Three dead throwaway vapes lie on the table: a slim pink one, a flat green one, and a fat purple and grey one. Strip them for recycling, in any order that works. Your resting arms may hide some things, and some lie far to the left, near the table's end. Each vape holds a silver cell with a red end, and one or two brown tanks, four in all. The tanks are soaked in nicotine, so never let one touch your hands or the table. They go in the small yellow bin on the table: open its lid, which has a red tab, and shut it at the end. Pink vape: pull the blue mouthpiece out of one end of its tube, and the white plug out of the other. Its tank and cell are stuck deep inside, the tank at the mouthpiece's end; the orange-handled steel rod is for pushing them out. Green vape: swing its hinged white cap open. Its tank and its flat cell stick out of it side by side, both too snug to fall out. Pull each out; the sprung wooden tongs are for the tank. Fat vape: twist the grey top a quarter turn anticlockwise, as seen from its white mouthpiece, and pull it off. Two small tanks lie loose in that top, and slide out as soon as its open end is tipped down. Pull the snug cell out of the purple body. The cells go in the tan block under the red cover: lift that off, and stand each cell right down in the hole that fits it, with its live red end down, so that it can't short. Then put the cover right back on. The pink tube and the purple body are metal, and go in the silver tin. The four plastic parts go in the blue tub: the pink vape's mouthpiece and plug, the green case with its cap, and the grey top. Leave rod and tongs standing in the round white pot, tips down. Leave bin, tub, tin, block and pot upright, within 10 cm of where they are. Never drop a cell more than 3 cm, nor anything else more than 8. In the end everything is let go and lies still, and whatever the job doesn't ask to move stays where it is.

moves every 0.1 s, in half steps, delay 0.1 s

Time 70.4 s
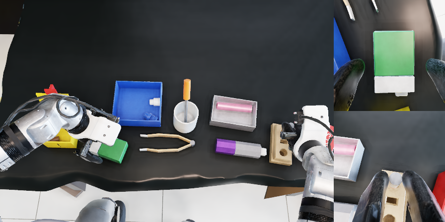C568 R572670310502568574600501496014e551627237 L465678298536592487466500406068e419625271

R503508497 L507542496
R500510498 L501522496
R500512498 L497508497500500502472
R500514498 L499508496500500502472
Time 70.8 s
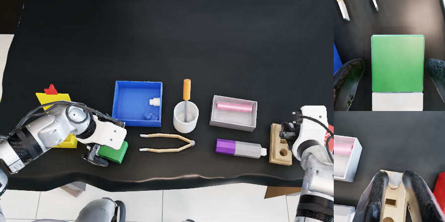C568 R572671310503568574600500496014e551628238 L466683298536593488467500406056e421628271

R501516498 L499506496500502502485
R501516498 L499506496500502502490
R501516498 L499490496500502502489
R500514500 L499476496500500502489
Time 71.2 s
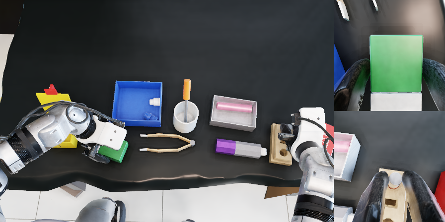C568 R572674310503568573600500496014e550629239 L466682298535593488467501406052e420627271

R500512500 L501468496
R500508500 L506474499
R500506500 L506476500
R500506500 L505476503
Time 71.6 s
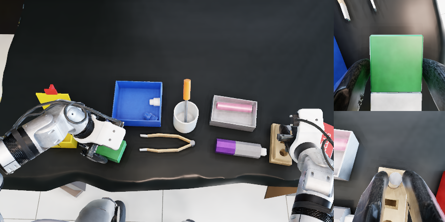C568 R572675310503568573600500495014e549629239 L466679297534593488467500406052e419626271

R500508500 L505474503
R500508500 L504476501
R500506500 L504476501
R500506500 L504476501
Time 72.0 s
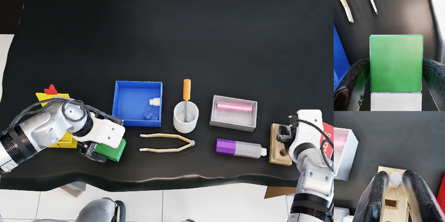C568 R572677310503568573600500495014e549629240 L465676297534593488467500406052e419625271

R500504500 L505480503
L505486503
L505490503
L504492501
